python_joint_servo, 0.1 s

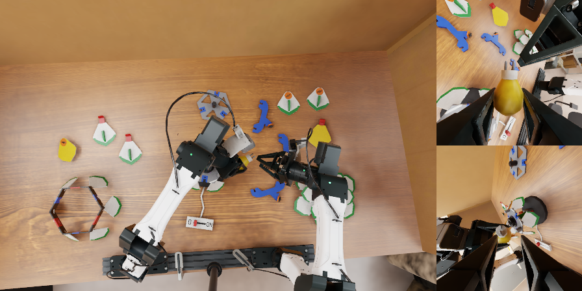R joints -13 89 69 -55 -59 35, 328 -179 214, 34 81 -48, -44 -31 -84, 36. L joints -36 121 118 -69 39 14, 326 -106 207, -15 -65 -75, -77 -39 50, 40. Camera 271 -28 1115, 12 -2 -99, -4 -100 1
right.servo_j([-0.226, 1.551, 1.196, -0.960, -1.038, 0.609])
right.gripper.move(0.036)
left.servo_j([-0.627, 2.117, 2.067, -1.209, 0.680, 0.244])
left.gripper.move(0.040)

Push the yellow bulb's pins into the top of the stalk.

right.servo_j([-0.252, 1.557, 1.249, -1.015, -1.034, 0.515])
left.servo_j([-0.583, 2.152, 2.208, -1.346, 0.767, 0.070])
left.gripper.move(0.000)
